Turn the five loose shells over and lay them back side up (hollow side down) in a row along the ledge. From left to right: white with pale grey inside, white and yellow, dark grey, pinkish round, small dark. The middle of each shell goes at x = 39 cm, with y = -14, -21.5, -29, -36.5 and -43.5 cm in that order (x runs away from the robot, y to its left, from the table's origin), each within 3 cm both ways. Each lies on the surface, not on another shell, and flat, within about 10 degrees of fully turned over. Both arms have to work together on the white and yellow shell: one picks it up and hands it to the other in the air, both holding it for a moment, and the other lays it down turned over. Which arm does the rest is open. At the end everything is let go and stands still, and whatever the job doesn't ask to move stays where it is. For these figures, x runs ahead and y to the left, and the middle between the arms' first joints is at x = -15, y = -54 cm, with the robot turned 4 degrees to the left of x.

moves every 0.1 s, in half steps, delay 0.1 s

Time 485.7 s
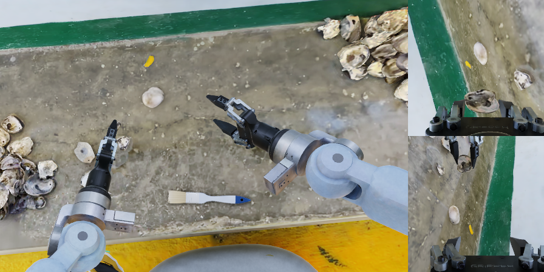C577 R507764327430545555487416552072e636703242 L450787323513547587458583462049e395706191

R583504455429550549500e539478402 L504498573518558589490
R583506453429552549500 L506502573521558588490
R583504453429552549500 L502508573522558590490
R571504455438546544500 L501526567524550578490
R564506462447540537500 L502542559522544565490
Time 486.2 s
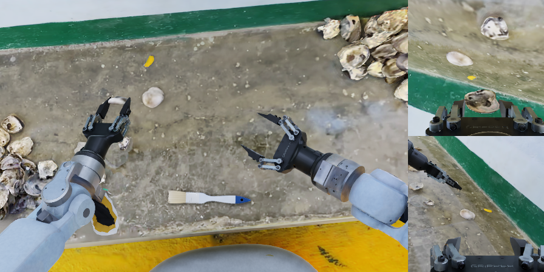C577 R526766313434549556550474582072e646695221 L451788341524545586404522515049e393704210

R538506475469522522500 L500558532511526540490
R520506489489508507500 L494556517504508515490e528532518
R507504495 L499540504e522526503
R505504495 L498522502
R503504496 L496504503502500500518
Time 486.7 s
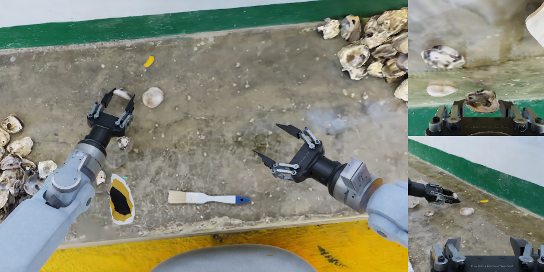C577 R532766308434551556564499576072e650688216 L451799348527545585405496532049e398709218

R502504498 L500500500500500500518
R502504498 L502500500500500500516
R502504498 L502500500500500500506
R502504498
R502504498
